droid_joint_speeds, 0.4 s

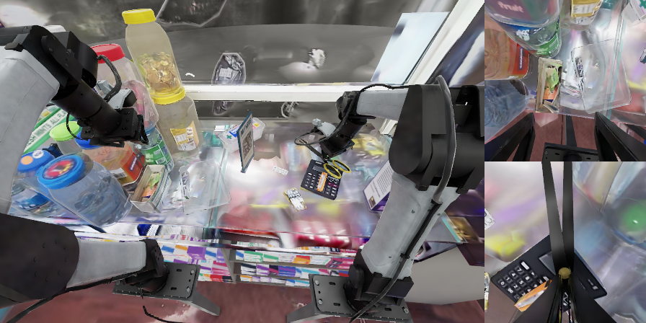R joints -3 112 86 -54 -8 -33, 406 -249 81, 17 12 -98, 51 -86 -2, 9. L joints 17 72 86 -82 3 7, 245 316 275, 39 6 -92, 17 -99 0, 59. Camera -81 -4 559, 68 9 -72, 8 -100 -4

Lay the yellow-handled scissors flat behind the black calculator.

[-0.15, 0.39, 0.54, -0.20, -0.01, -0.12, 1.00, 0.00, 0.00, 0.00, 0.00, 0.00, 0.00, 0.39]
